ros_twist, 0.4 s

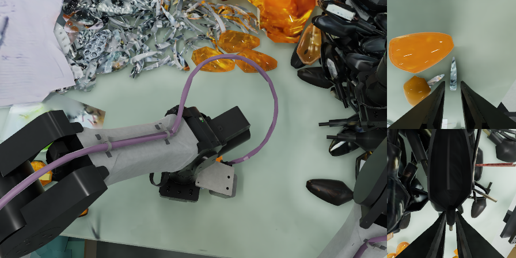R 360 -354 91, -14 -15 -98, -98 -11 16, 16. L 211 -24 20, -1 1 -100, -100 1 1, 27. Camera 4 -3 839, 36 -4 -93, 13 -99 9

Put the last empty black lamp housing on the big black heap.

right_twist: {linear: {x: 0.000, y: 0.000, z: 0.000}, angular: {x: 0.00, y: 0.00, z: 0.00}}
right_gripper: {position: 0.000}
left_twist: {linear: {x: 0.000, y: 0.002, z: -0.014}, angular: {x: 0.00, y: 0.00, z: 0.00}}
left_gripper: {position: 0.027}
